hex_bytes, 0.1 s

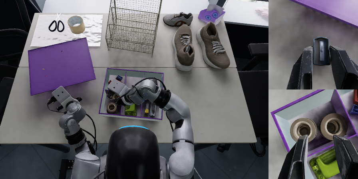R -64 744 291, -50 83 24, 51 7 86, 29. L -303 769 305, -54 59 59, 72 -3 69, 18. Camera 851, 1 91 41, 100 -1 0

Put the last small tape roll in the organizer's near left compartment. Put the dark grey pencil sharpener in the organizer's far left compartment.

7CC84176D82685A8366D87EF8967EC7A47FB84EFFF
